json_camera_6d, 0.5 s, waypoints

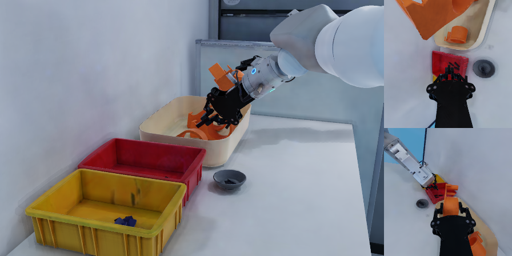R 139 -131 1029, -85 34 -39, -52 -64 57, 50. L 37 -22 909, -61 44 66, 69 71 16, 8. Camera 453, 0 -94 -35
{"right": {"position": [0.139, -0.131, 1.029], "rotation": [0.060, -0.689, -0.722, -0.515, -0.641, 0.569], "gripper": 0.050}, "left": {"position": [0.037, -0.022, 0.909], "rotation": [0.396, -0.547, 0.738, 0.687, 0.710, 0.157], "gripper": 0.008}}

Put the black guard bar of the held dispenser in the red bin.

{"right": {"position": [0.127, -0.128, 1.036], "rotation": [-0.208, -0.849, -0.486, -0.485, -0.342, 0.805], "gripper": 0.009}, "left": {"position": [-0.002, 0.011, 0.905], "rotation": [0.055, -0.715, 0.697, 0.773, 0.472, 0.423], "gripper": 0.000}}
